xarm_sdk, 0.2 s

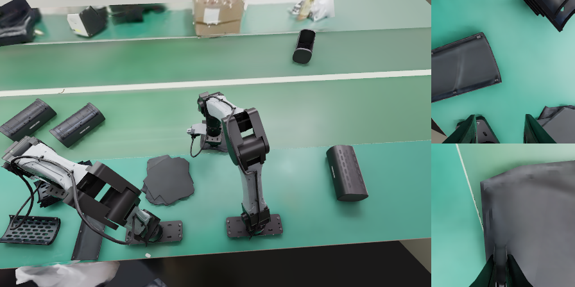R 334 -55 42, -9 0 -100, 98 -19 -9, 9. L 118 389 161, 0 0 -100, 94 -35 0, 37. Camera -155 -34 854, 52 -3 -85, -6 -100 0
right.set_servo_cartesian([333.8, -55.0, 41.6, -174.8, 0.8, 79.1])
right.set_gripper_position(75)
left.set_servo_cartesian([118.3, 389.1, 160.6, -179.9, 0.2, 69.8])
left.set_gripper_position(324)

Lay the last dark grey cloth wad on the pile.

right.set_servo_cartesian([331.8, -55.0, 46.0, -174.0, 0.6, 78.7])
right.set_gripper_position(0)
left.set_servo_cartesian([118.3, 389.0, 160.8, -179.8, 0.3, 69.9])
left.set_gripper_position(325)
